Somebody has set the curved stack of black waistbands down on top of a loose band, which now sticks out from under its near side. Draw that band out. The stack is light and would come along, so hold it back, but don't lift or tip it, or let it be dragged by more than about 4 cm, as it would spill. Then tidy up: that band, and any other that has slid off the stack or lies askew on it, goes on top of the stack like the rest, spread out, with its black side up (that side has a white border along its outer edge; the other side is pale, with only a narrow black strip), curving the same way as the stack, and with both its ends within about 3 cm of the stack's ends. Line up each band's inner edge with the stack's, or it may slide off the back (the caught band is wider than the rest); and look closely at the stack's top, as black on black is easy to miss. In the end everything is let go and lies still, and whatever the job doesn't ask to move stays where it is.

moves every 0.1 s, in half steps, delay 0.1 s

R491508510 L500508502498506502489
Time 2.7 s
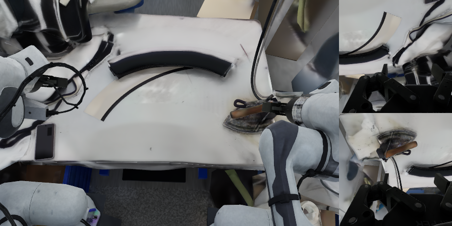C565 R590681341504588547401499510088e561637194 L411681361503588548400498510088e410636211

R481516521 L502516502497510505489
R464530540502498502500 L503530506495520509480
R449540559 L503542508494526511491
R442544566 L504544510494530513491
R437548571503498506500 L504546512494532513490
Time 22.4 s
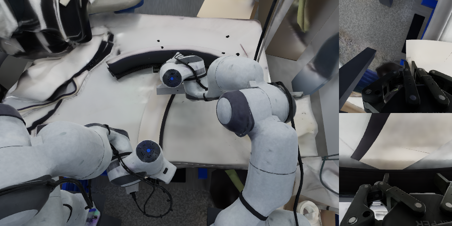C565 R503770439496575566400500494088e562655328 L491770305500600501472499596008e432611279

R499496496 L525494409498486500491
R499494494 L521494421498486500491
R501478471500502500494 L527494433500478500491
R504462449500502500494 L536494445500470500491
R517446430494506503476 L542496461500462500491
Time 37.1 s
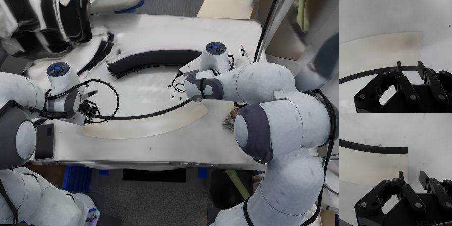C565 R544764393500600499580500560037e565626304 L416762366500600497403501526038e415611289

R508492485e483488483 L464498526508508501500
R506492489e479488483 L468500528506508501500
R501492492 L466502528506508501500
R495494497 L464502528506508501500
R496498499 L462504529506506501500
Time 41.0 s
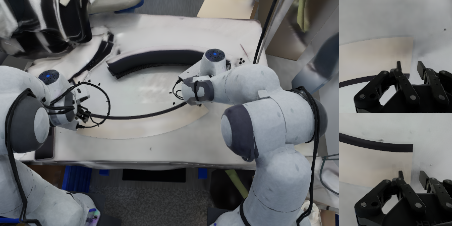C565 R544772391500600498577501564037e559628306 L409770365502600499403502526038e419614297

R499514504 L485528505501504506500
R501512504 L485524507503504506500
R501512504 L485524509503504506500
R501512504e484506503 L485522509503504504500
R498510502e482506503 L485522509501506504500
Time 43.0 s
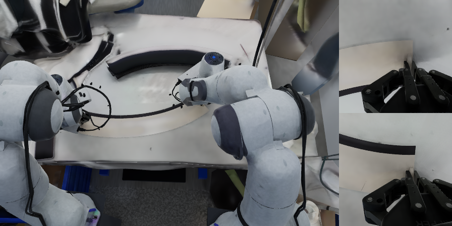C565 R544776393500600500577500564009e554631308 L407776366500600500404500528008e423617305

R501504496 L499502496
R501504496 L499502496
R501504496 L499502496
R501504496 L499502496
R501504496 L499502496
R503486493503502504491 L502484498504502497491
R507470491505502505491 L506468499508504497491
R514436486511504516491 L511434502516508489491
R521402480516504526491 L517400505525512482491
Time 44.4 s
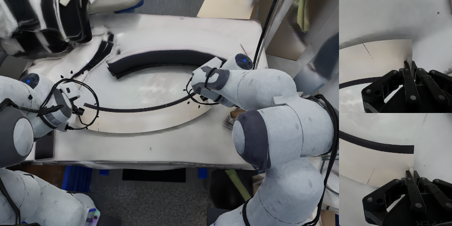C565 R546761392473596512575513564008e564622298 L408759370516597516408509538008e413611287

R535398468517484544491 L536410486536524449491
R532406472519480541491 L535420490535528454491
R529412477521476539491 L534426494535532456491e415520401
R525416480524474537491 L532430497538534459491
R523418482526472534491 L531432501538534461491
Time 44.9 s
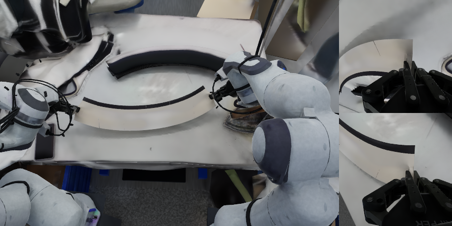C565 R551748387446582516562526574008e572617289 L411747369545585527421524556008e398611269

R522418484526470534491 L528432508538534463491
R520418489526470536491 L527430514538536463491
R519418495528468534491 L525432516539536465491
R518422497528468532491 L525436516539538467491
R514432502531466527491 L525444516538538473491e456518503
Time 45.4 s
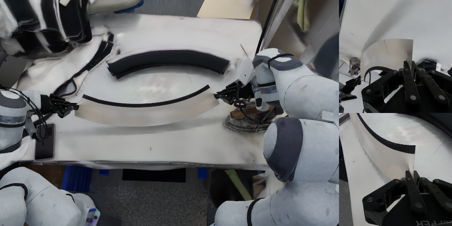C565 R554739384426566516540524588008e577617288 L413738368567568530442524578008e389614263

R513444504532464523491 L525450516539540479491e457516511
R509454507532462521491 L523456516540540483491
R509460507532460519491 L523460514540542485491
R509464505531458517491 L522464511538544488491
R509466503531458515491 L522468509537544488491
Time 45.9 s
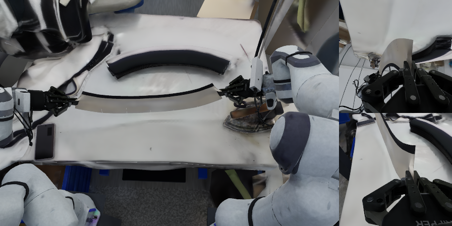C565 R556732383416553512518507598008e581618290 L415732370580554526465507593008e384616266

R509468503530456509491 L520472511534546494491
R508470501529456503491 L520472513532548499491
R507472503528456497491 L523472516531550503491
R505472503527456493491 L524472520529550505491
R503470504527458491491 L524472522529550505491
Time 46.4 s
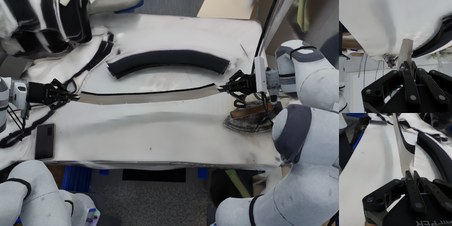C565 R556729386412548505497485599008e584621295 L416729373584553513493487599008e380618272

R501472504527458491491 L524474522529550505491e442534520
R501472504525458492491 L522474523527550506491e438538518
R501474504525456492491 L522474521527548504491
R503476506525456490491 L522474523529548503491
R503476506527456489491 L520476521529548503491
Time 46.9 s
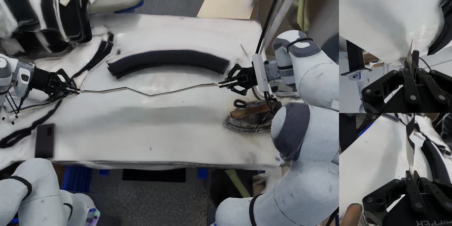C565 R556727388415552497476465591008e584622297 L417725377579561498525471592008e377620278

R503476506526458488491 L522478521527546506491e433544513
R503474506528458485491 L524480520528544508491e433544509
R503472506529460479491 L532478519528540508491
R503470508530460475491 L538474520532536509491
R504470510531462468491 L540476520533532513491
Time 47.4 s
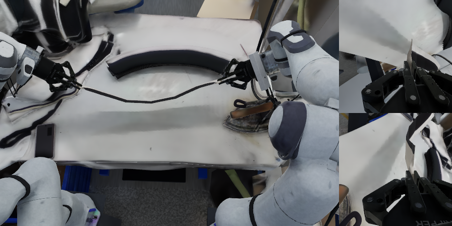C565 R554725392419559491455450574008e583623298 L419723382570571489552460575008e374622281

R504466510535464466491 L540478520535530516491e454528477
R505460507537466464491 L539478516536528518491e451530474
R507456503536466462491 L541478513535526516491
R508454501536466462491 L544478509535522513491
R508454497536466462491 L542480507535522513491e448532468
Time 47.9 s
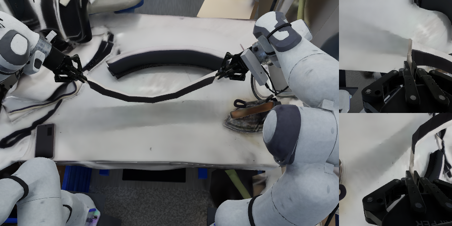C565 R553723397432573492434444550008e579621296 L424719387555584493573457553008e374622280

R510458496538468463491 L544482507535522514491e449532472
R512462496538470463491 L546482511535522514491
R520468499540476461491 L556482521538518510491
R527472504540482461491 L561486528540514508491e462524492
R536474508542486461491 L565492538542510507491e470522501
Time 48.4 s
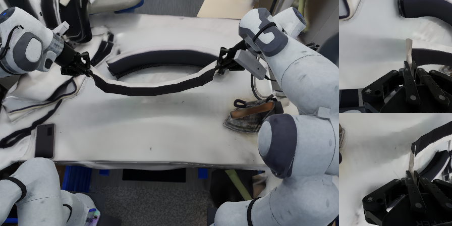C565 R553719403448585503418448523008e574618291 L429717393541591507586459531008e373622278

R538476508541490465491 L569494537539508504491
R535478500532492470491 L565494528530506499491
R530478497526494473491 L560496522524506498491
R528476495522494476491 L550498520520504499491
R524476496519496479491 L542500519518502499491e485512519
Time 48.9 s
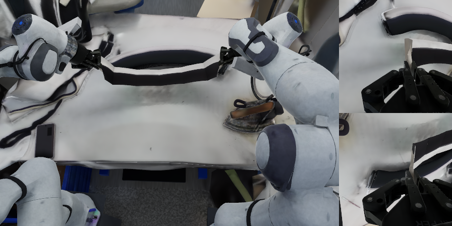C565 R557719409460589522410458509008e572615286 L437716401536590525590459516008e373622280

R519476493517496481491 L535504516516500501491e489510518
R517474491513496484491 L533508513512498500491
R512474486510496486491 L529506505508498497491
R510472486508496487491 L527508504506498497491
R510472488508496487491 L525508506506498499491
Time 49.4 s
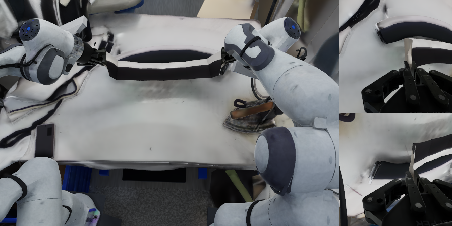C565 R560719412466589530407463504008e571615284 L441715405535588533591460510008e374622282

R511472490510496486491 L526508508508498501491
R511472490510496486491 L528508510508500501491
R508474485508496488491 L525508504506498499491e500502514
R505474481505498491491 L520508499
R503472479503498491491 L517508495
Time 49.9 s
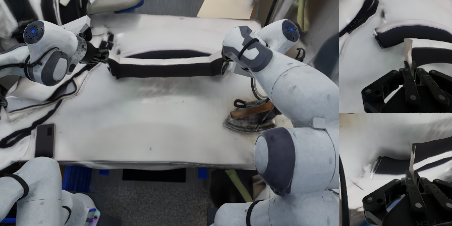C565 R561719413469589535406467502008e571615284 L443715408534586537592461507008e376622284

R501470480501498494491 L515506493
R501470482501498494491 L515506493
R501474482501498494491 L517506493
R503482483 L517504493
R504492487 L513502494
